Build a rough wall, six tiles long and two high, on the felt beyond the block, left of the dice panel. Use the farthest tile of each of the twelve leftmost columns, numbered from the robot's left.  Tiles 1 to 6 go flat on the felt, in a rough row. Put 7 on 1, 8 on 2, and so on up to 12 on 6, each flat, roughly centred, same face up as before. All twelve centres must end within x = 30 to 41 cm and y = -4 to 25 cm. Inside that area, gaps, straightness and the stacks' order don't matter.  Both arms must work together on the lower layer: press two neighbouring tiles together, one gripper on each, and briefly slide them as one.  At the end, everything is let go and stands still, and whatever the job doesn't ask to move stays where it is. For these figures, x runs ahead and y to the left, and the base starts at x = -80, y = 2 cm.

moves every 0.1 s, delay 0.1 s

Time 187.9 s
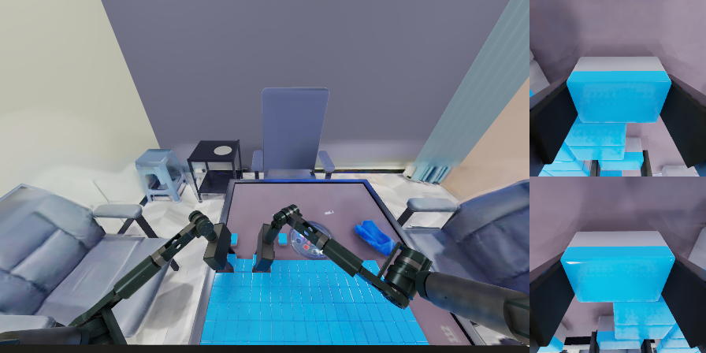C537 R491690349471596501496500400051e580622296 L465690349529596499504499600051e395637281 E500537

R500493500500500500495 L500493500500500500495
R500487500500500500495 L500487500500500500495
R500487500500500500505 L500479500500500500505
R500490501 L500472501
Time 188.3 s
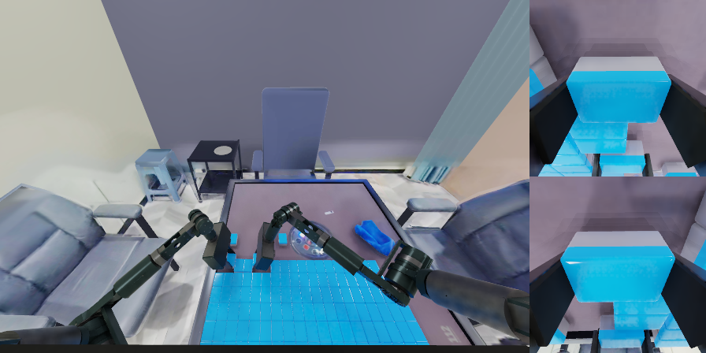C537 R491687348471596501496499400051e581621297 L464687348529596499504500600051e395637282 E500537

R505495509 L503474510
R511498517 L507478517
R520499530500499500500 L512487530500498500500e519486522
R527500539 L514495540e523481527
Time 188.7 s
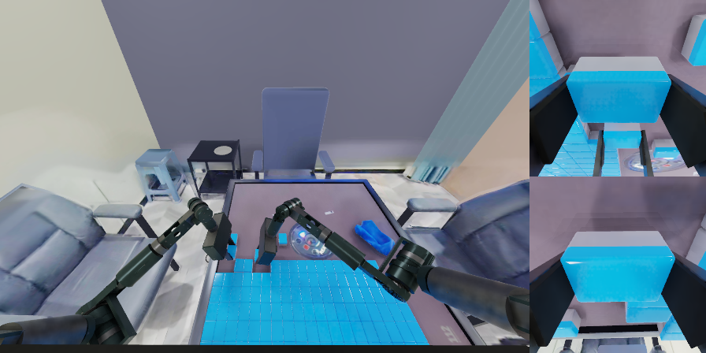C537 R495685355471596500497499400051e582618300 L467677355529596499503500600051e399632290 E500537

R530499543500500500500 L516506543500498500500
R530499544500499500500 L516516543501497500500
R523499534 L512519532
R516499524 L508519523
